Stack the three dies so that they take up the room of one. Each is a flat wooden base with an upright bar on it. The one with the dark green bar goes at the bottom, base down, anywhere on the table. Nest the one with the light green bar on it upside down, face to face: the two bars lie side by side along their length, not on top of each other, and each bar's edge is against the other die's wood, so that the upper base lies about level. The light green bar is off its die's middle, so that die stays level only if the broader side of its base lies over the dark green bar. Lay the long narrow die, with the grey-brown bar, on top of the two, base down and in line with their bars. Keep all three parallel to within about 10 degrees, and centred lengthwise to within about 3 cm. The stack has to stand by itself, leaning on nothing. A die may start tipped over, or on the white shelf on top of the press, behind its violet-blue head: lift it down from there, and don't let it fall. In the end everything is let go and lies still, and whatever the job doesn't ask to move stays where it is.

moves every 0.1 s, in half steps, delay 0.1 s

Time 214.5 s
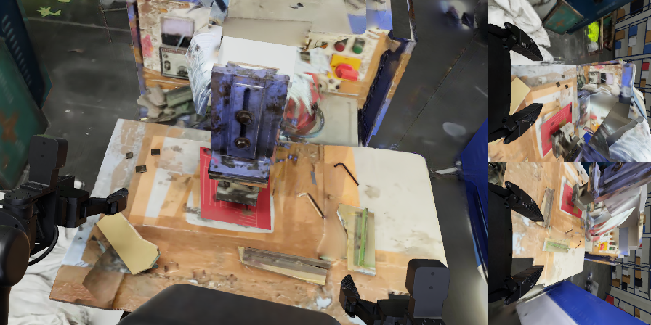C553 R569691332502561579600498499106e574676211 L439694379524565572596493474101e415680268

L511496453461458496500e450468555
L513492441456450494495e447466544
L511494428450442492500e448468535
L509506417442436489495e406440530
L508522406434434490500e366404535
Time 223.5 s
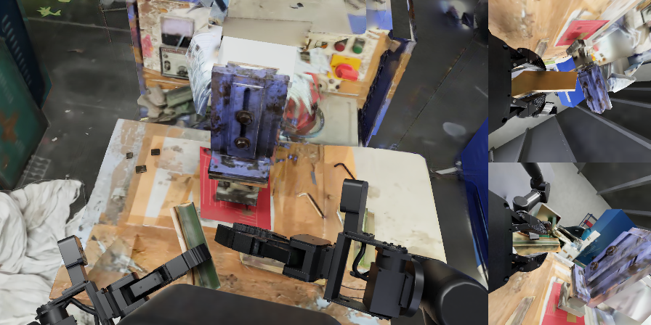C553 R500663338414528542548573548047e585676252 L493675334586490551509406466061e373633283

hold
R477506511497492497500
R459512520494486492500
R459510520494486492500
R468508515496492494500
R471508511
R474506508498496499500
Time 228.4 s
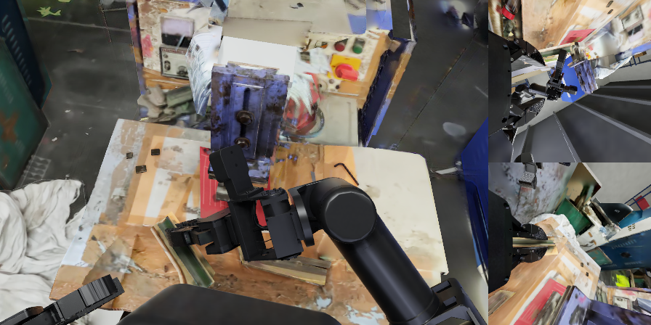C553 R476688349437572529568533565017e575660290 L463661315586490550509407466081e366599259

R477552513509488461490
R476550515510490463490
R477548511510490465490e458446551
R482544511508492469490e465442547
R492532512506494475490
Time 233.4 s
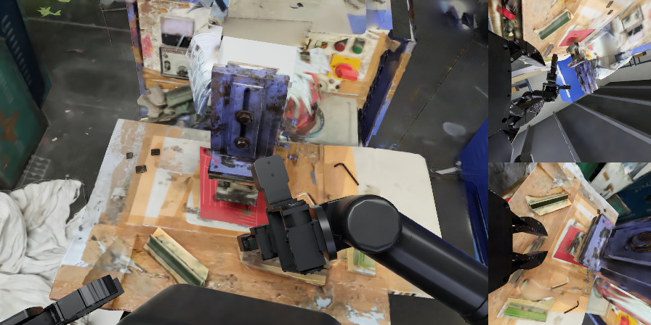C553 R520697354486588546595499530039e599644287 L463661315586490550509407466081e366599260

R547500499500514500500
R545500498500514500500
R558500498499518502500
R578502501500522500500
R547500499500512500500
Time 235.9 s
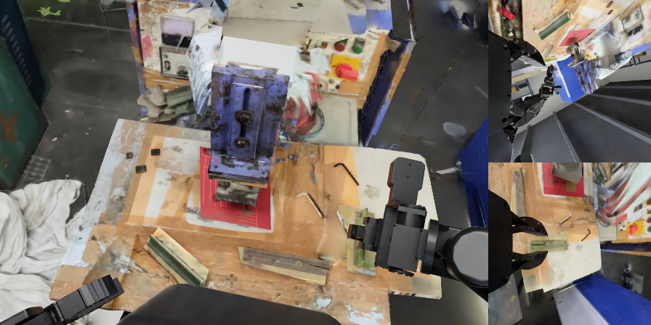C553 R572696355511587548597500477039e620633263 L463661315586490551509407466081e366599260

R503502499
hold
hold
R500524500
R499544502
R498546499
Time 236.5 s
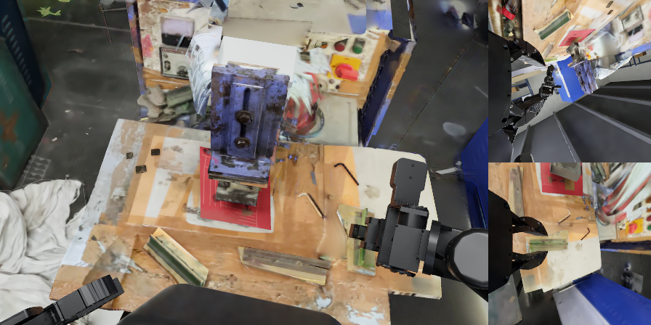C553 R572700356511587549597500476039e620633262 L463661315586490551509407466081e366599260

R499536502
R502530507
R502526507
R501520504
R501514504
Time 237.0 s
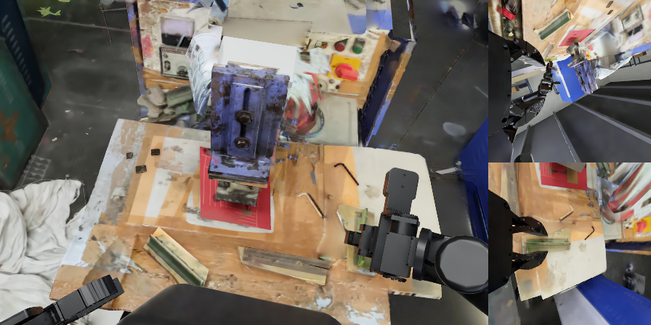C553 R572706357511587548597500476039e619636263 L463661315586490551509407466081e366599260

R503514505
R503514505
R503514505
R501514504
R501512504
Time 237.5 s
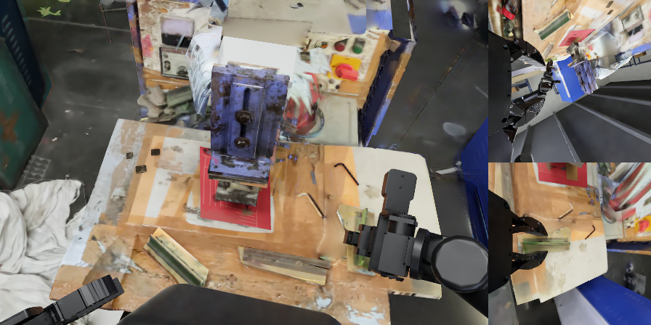C553 R573709359511587548597501476039e618637264 L463661315586490551509407466081e366599260

R500508500500500500460
R501504498500500500460
R499502497498500499470
R500500500498500499490
R498502499500500500494
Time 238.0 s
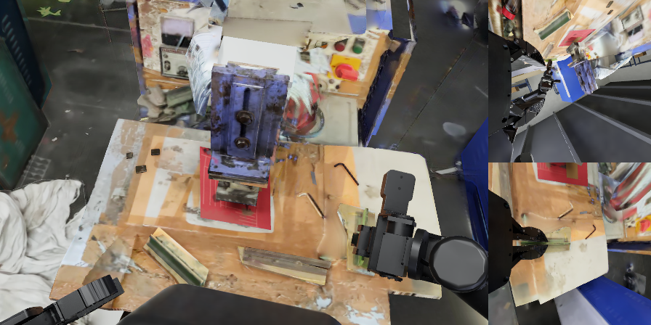C553 R573710359512587548597500476006e618638264 L463661315586490551509407466081e366599260

R498502499500500500494
R498502499500500500494
R501500498
R501500498
R499500497
R498502499
hold
R498474499 L525492515506510496500
R496446499 L549482531511522491500
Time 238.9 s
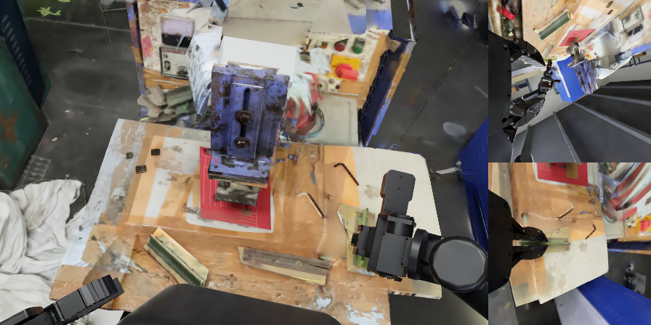C553 R573709358512587547597500476006e618637264 L464661316587488549507407465081e366601262

R498436506504498501494 L548480533511522491500
R486436504514498509494 L547478535511522491506
R473440493520498515494 L553478537512524489506
R472450490518496515494 L547480535513520492505
R472460489518496515494 L548480533513522492505
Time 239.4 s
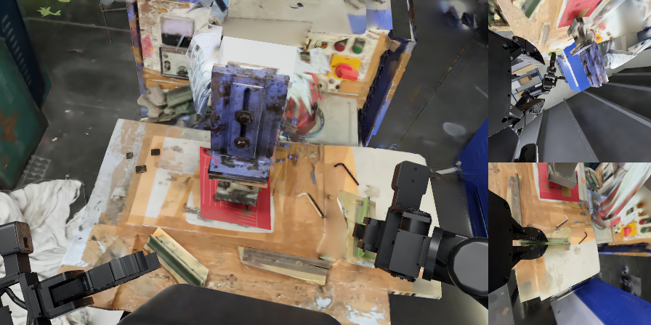C553 R568695357503583556597511478006e621632258 L477656324593476529491411456087e366613271

R468460487521498518494 L553480537513524492500
R469468485518498515494 L547478535511520491500
R469468485518496515494 L547478535511520491500
R465464486521496518494 L553480537514524490500
R471468486520498515494 L547480535513522492500
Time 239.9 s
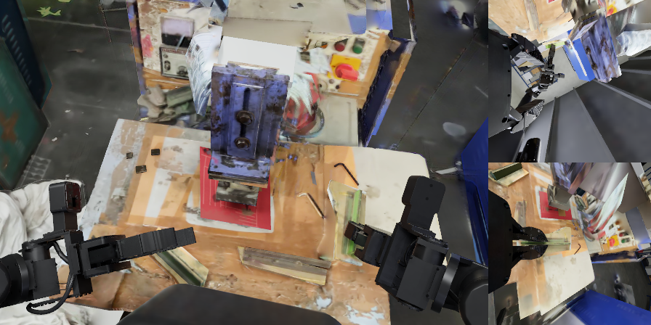C553 R560686354490571570594529484006e625628249 L491651332594467507474417451089e372625284

R468470483518498516494 L547480537511522491506
R466466482521496520494 L552478539511524491506
R469470485518496516494 L547480535511520491505
R470474484516498516494 L545480536513520492505e559540558
R463466484521498518494 L552482539513524492500e573540565
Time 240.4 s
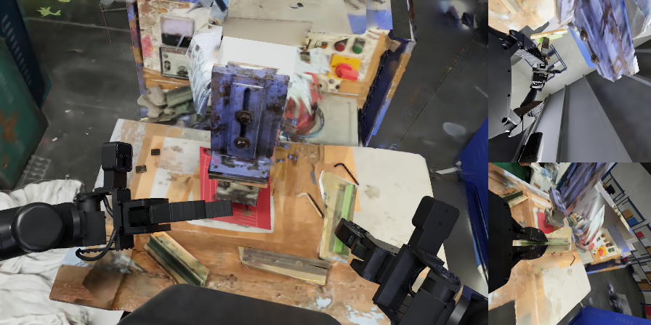C553 R553678351479555580589545493006e626624241 L503646340590460484458424450095e384636300

R468470483518496516494 L546478539509518491500
R463470479519496519494 L524490523506508496500
R458456482527496522494 L506500508
R448456474527496526494
R449458475527496528494
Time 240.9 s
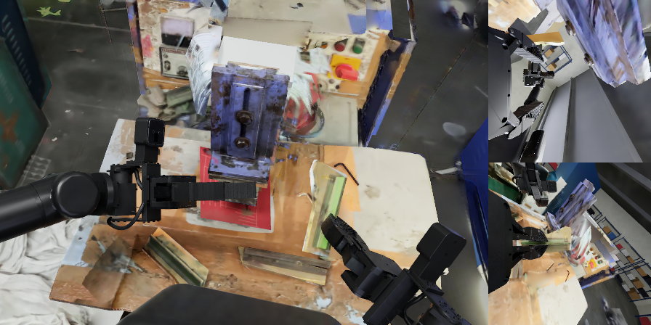C553 R543667347469531590580560507006e625627238 L509644344587457475450429450097e393640308

R448458474527494528494
R451458477527496526494
R453458478529496527494e473572487
R451456477529496527494e467578485
R460460480525498525494
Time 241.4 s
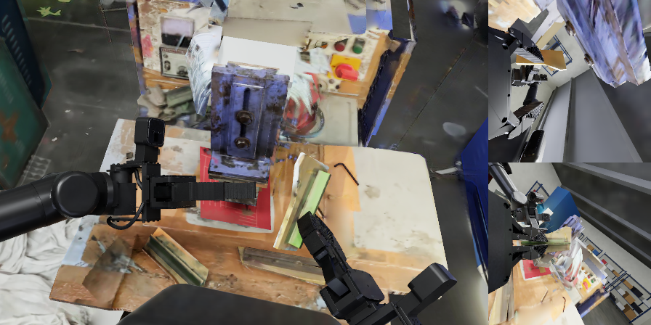C553 R530656341461499592564572528006e621640237 L509644344587457475450429450097e393640308

R465464484520496522494
R473472487518498516494
R484482492511500510494
R485486493508498509494
R485480493510498508494
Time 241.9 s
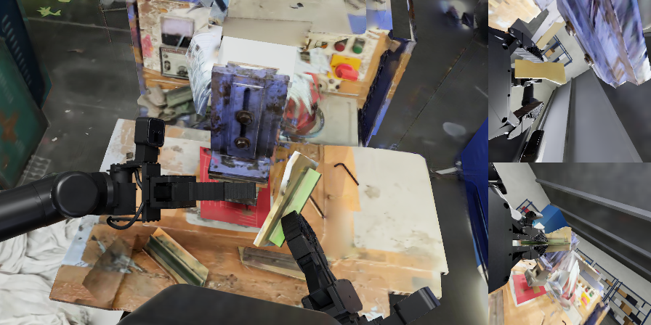C553 R524650338460482590553575538006e614652236 L509644344587457475450429450097e393640308

R485478493510498508494
R489484494508500507494
R491486495508500507494
R489486494508498507494
R491486497507498504494
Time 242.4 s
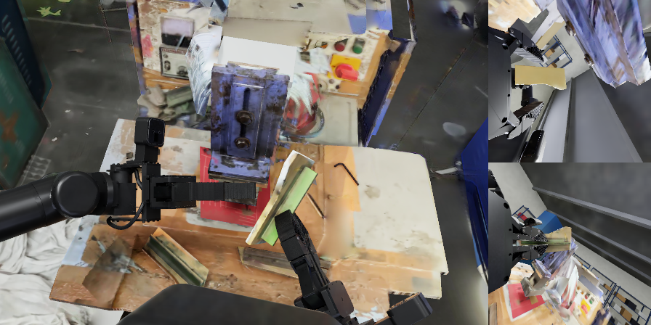C553 R521647337460474588548576544006e611656236 L509644344587457475450429450097e393640308

R491486497507500504494
R493486496507500504494
R497490497
R500494500
R500494500
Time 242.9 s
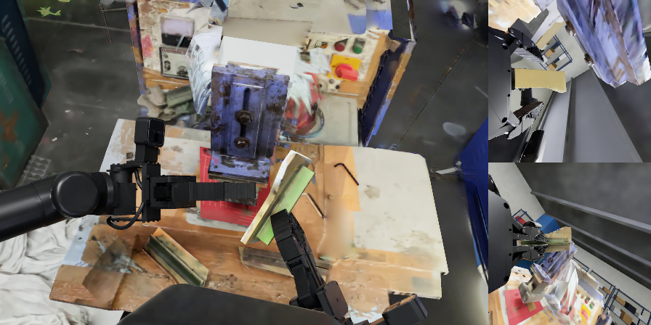C553 R520646336461471587547575546006e610658236 L509644344587457475450429450097e394640308

R500494500
R500494500
R500494500
R500496500
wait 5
L520490492497500501500
L538482487
L537478483
L529480489500500500500
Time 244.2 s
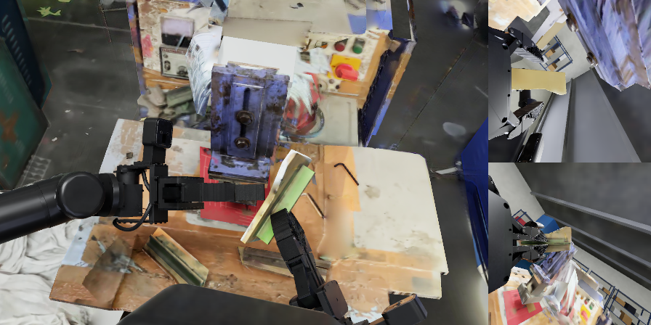C553 R520645336461470587546575547006e610658236 L514642342587458475451427452097e395641309

L525484494
L523484495
L516486497
L513488498
L513488498
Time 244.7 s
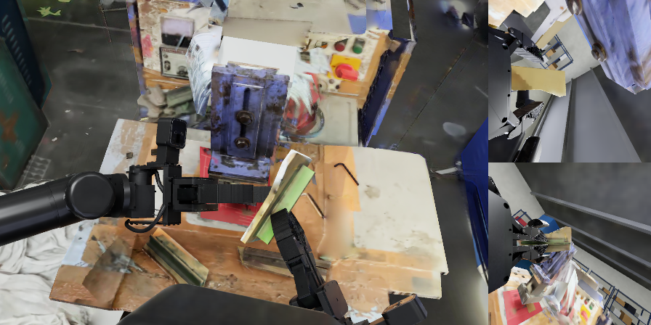C553 R520645336461470587546575547006e610658236 L519640341588458475452427452097e396641310

L513488498
L513488500
L513488500
L506490500500498500460
L501492503500498500460
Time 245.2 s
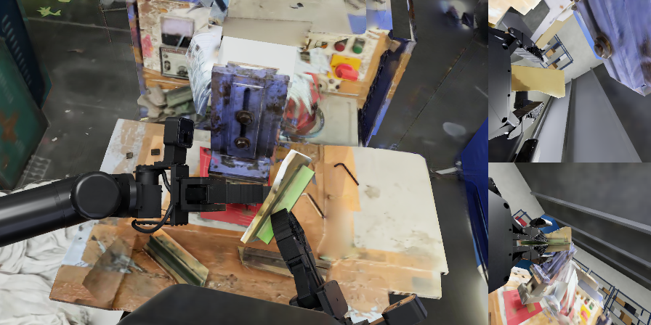C553 R520645336461470587546575547006e610658236 L522638340588458476452427452094e397642311

L499496504501498498460
L499496504501498498460
L499496502501498498460
L499496502501498498460
L499496502501500498460
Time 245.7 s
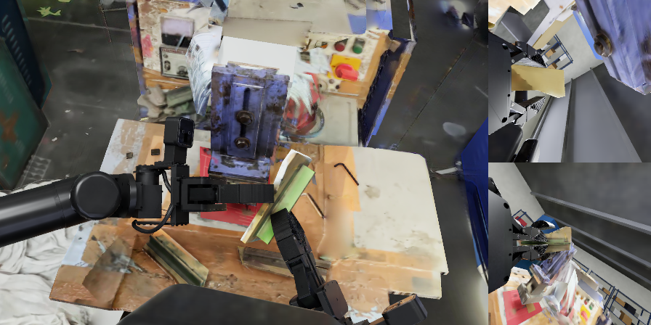C553 R520645336461470587546575547006e610658236 L522638340588458476452427452075e397641311

L499496502
L499496502
hold
L499498502
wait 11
R500500500500500500521
R500500500500500500521
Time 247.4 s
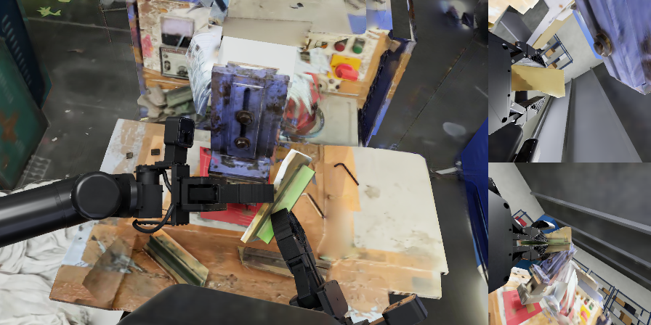C553 R520645336461470587546575547008e610658236 L522638340587458476451427452075e397642311

R500502500498500499518
R500502500498500499507
hold
hold
R500504500
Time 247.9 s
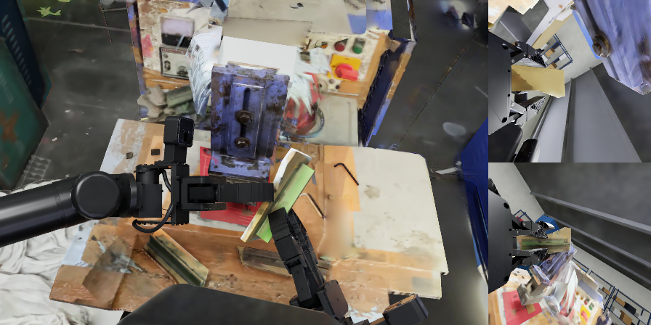C553 R520645336461470587546575547026e610657235 L522638340587458476451427451075e397642311

hold
R513512475
R523522449501498498500
R528532436
R517522461
R512530483499490485500 L489516503513504506490
R518538491501482473500 L476534503527510513490
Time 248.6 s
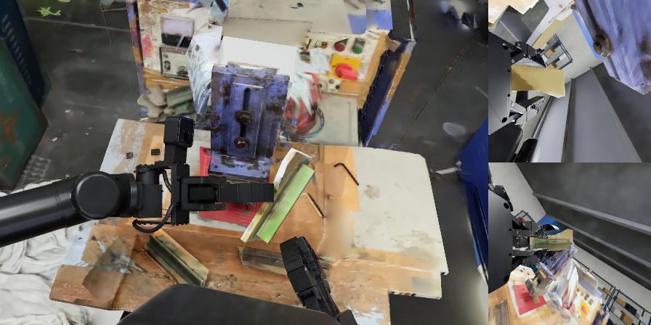C553 R524650326456471585547573549026e615649231 L521639339587459473451429449075e398641312

R520542504501480466500 L470542509531514515490
R512538515501478466500 L470542509531514515490
R511532523503478465500 L472544508531514515490
R511530525505480466500 L473544506531514515490
R513530525504480468500 L473544506528514516490
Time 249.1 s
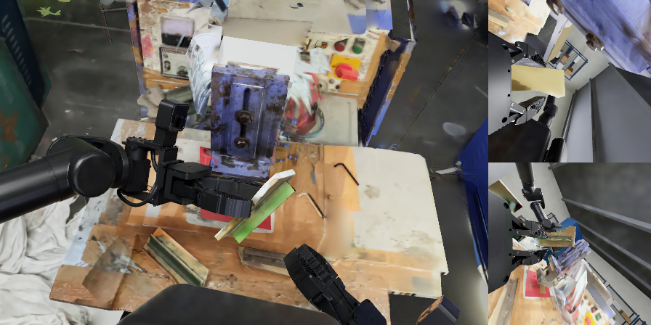C553 R527660328434487574556558560026e624633233 L513650340586482453452440436075e399636315

R513530525503478467500 L470542507528514516490
R515530526503478467505 L470542507531512515490
R515528526504480468505 L472540508532512513490
R514528528504480468505 L472540508532514513490
R512528527504478468500 L472540509531514515490e504496506
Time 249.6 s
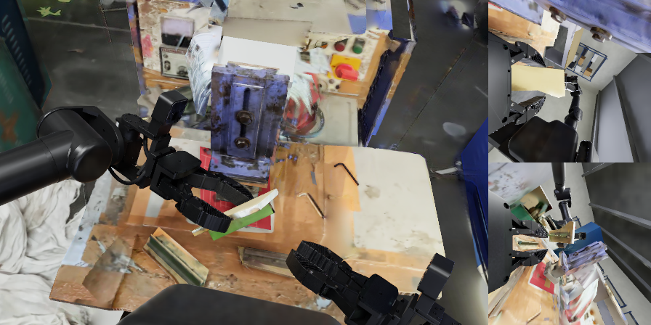C553 R529670333420508559556541571030e626626236 L506661341580508441450454427075e400632317

R514526528505478466500 L472540508531514515490e503498503
R514526528504480468500 L472538508530512512490
R511526529504480468500 L472540508530512512490
R511528529504480470500 L470540507532512513490
R511524529504478470500 L468542506532514513490
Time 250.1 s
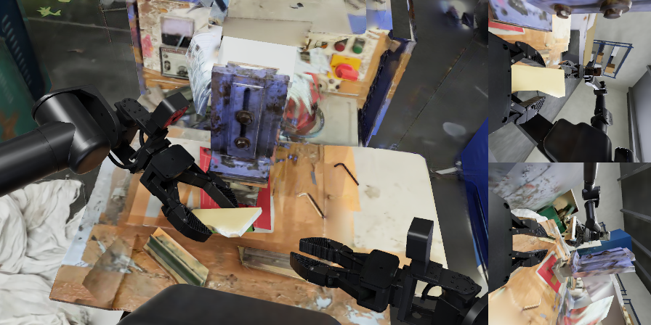C553 R531679338415532542550524583031e626626242 L498672343570535438446470422075e400630318

R511526529504478468500 L469540504531514515490
R511524531504480468500 L470540507531514515490
R509524528504480470500e485532544 L470540507532514513490
R509524528504478470505e482534549 L469540504532514513490
R509524530501480471505 L469540504531514515490
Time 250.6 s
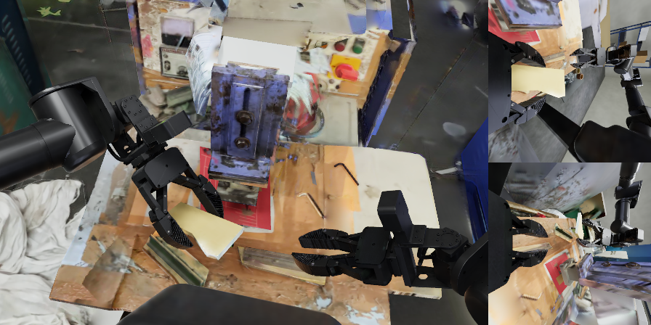C553 R534688343421556526537510592032e623632252 L490683344556560443438485423075e398628318

R508522528503482473505 L473536506528512511490
R505518523503484478500 L477532505524510510490
R503518516500486481500 L480526504518508508490
R501508511499492489500 L491512501509504503490
R501506509501494492500 L491512501509502503490
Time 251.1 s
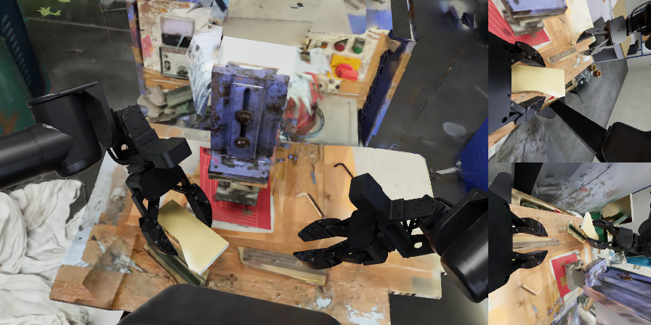C553 R535693347430569516526504596037e619635262 L485690345546574451432494427075e396626316

R504510508501494490500 L491514503511504506490
R501510509501494492500 L491512503509504505490
R502508507501494492500 L492510504508504503490e497508495
R504508508501494492500 L491512501508504503490e496508494
R502506507501494492500 L494512500508502503490
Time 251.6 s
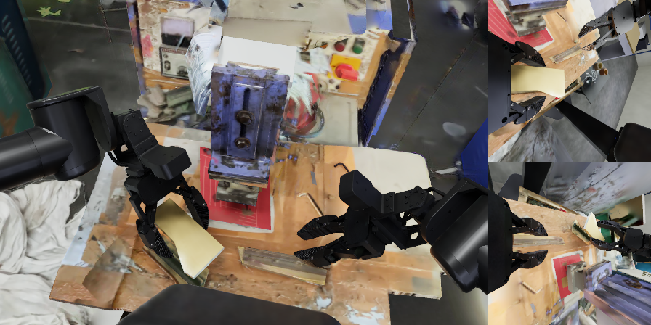C553 R536696348435575513521501598037e618636266 L483693345541580456429497429075e395626315

R502508507501494492500 L493512502509502503490
R501506504 L493508502
L497502501
hold
hold
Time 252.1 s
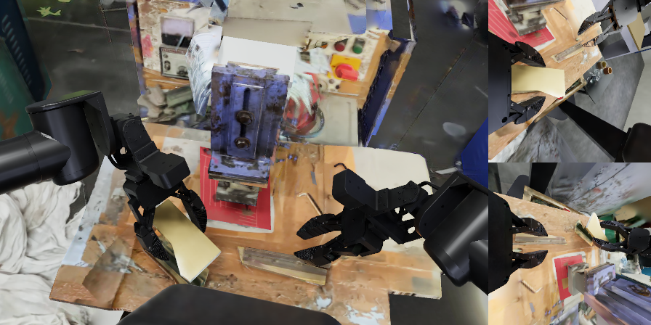C553 R536697349437577512518500598037e617636268 L482694345540582459429500430075e394627315

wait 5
L495526503499498502490
L493546502497496501490
L493548496
L497538495
L501532496
L501528496
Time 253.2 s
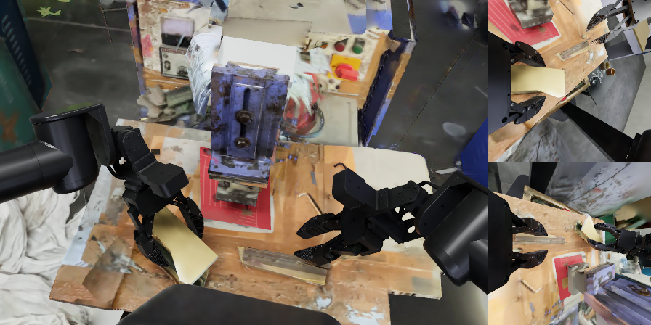C553 R536697349437577512518500598037e617636268 L481704346540582459430498428075e395629315

L501516496
L503512497
L503514497
L501518496
L501512496
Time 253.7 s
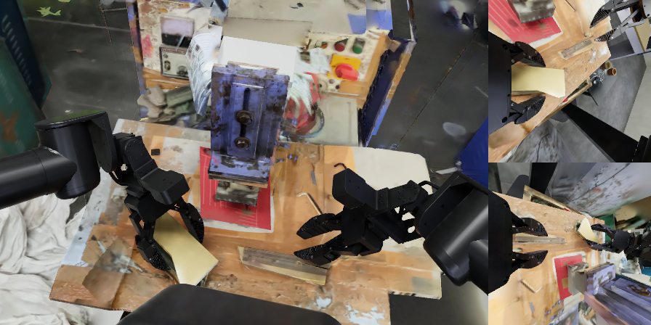C553 R536697349437577512518500598037e617636268 L481707346540582459430498428075e396631315

L503512497
L503514499
L501512496
L501508496
L501508496
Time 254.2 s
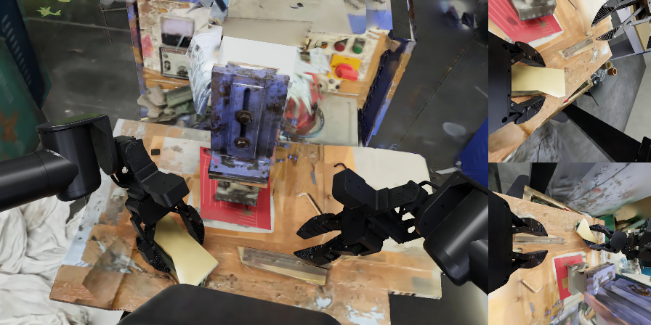C553 R536697349437577512518500598037e617636268 L481709346540582459430499428075e397632315

L499508496
L499508496
L499508496
L499508496
L499508496
L499508496
L499506497
L498504499
L498504499499500502526
L498504499499500502526
L498504499499500502524
L501502498499500502513
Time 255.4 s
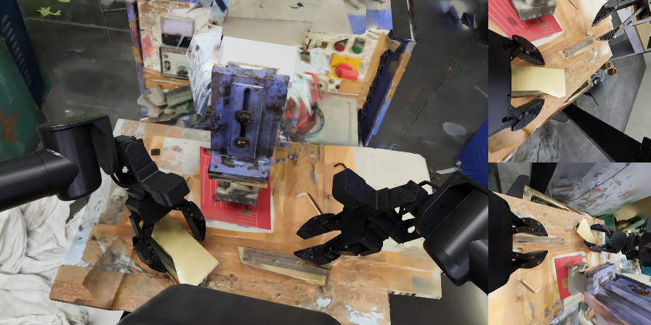C553 R536697349437577512518500598037e617636268 L481709346540582459430498429097e397631315

hold
L499504497
L499504497
L499504497
L493474502
L487446506
L490452511
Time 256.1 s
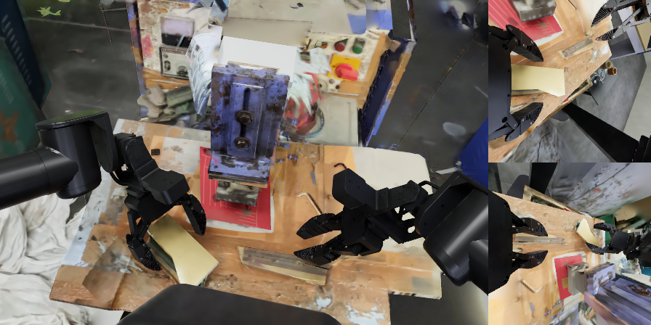C553 R536697349437577512518500598037e617636268 L480704347540582458430497428101e395630315

L480456510
L464452507
L464450513
R494516500500498500500 L460454512
R485534499500496500500 L451454509
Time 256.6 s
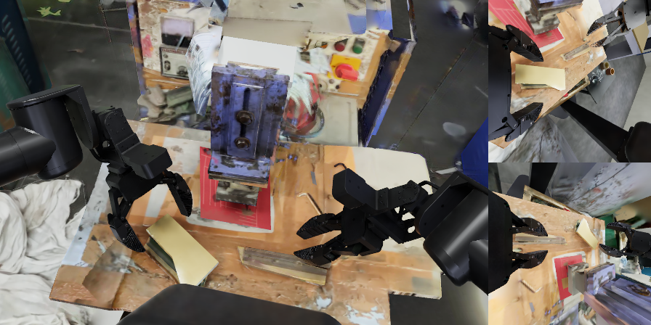C553 R536697350437577512518499598037e616636269 L472692349539582458430497428101e391624312

R482544496497494501500 L446456511
R484538497 L446456511
R485530499 L446456511
R485524499 L449458513
R490516499 L470474509
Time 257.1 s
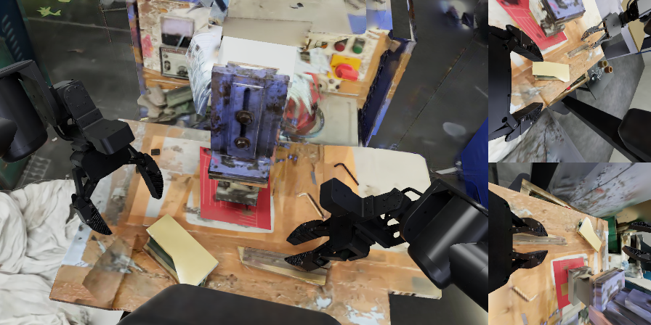C553 R532705350437577510515500599037e614640270 L458681352539582458430497428101e386620308

R492514497 L475480506
R494512500 L473480504
R492512499 L472480508
R494508500 L480484504
R496506499 L484488503
